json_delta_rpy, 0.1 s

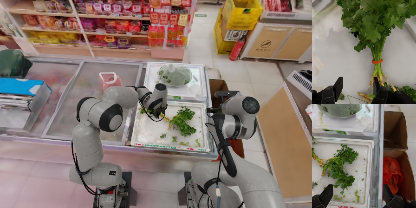R 347 -361 425, 46 1 -89, 0 -100 -1, 89. L 479 -29 139, 0 0 -100, 72 -69 0, 58. Camera -151 -2 1255, 55 1 -83, 0 -100 -1

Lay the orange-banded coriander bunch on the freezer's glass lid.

{"left": {"position": {"x": 0.7, "y": -6.3, "z": -2.4}, "rotation": {"roll": 0.1, "pitch": 0.1, "yaw": 0.1}, "grip": 0.66}}
